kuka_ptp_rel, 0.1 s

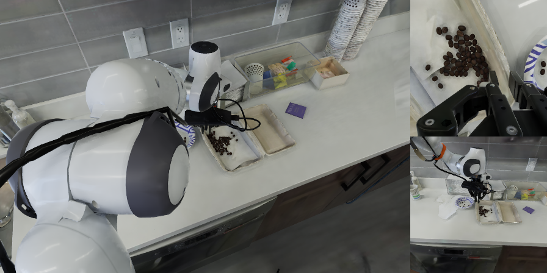R joints 3 23 -22 -110 10 132 -17, 597 -188 260, 1 -2 -100, 13 99 -2, 21. Camera 23 -131 998, 59 -5 -80, -9 -100 0

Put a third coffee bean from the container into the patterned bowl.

PTP_REL {A1 -1.33, A2 0.88, A3 -0.04, A4 1.36, A5 0.24, A6 -0.54, A7 -1.12}
GRIP(20.8)
